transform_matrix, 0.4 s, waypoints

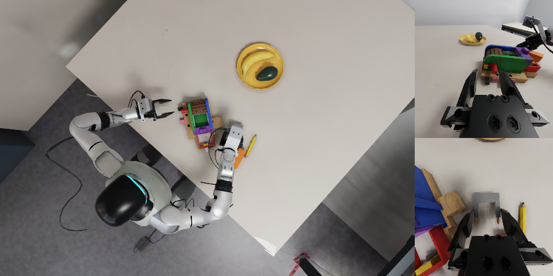R 394 -93 31, 63 30 -72, 45 -89 2, 56. L 283 163 86, 84 -52 -17, -53 -85 1, 42. Camera 266 -65 1327, 3 3 -100, 71 -70 0
right matrix: 0.635 0.454 0.625 0.394 0.338 -0.891 0.304 -0.093 0.695 0.018 -0.719 0.031; gripper: 0.056
left matrix: 0.152 -0.528 0.836 0.283 -0.083 -0.849 -0.521 0.163 0.985 0.010 -0.173 0.086; gripper: 0.042

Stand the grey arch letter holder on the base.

right matrix: 0.269 0.429 0.862 0.362 0.499 -0.828 0.257 -0.109 0.824 0.362 -0.437 0.147; gripper: 0.014
left matrix: 0.152 -0.528 0.835 0.283 -0.082 -0.849 -0.522 0.163 0.985 0.011 -0.172 0.086
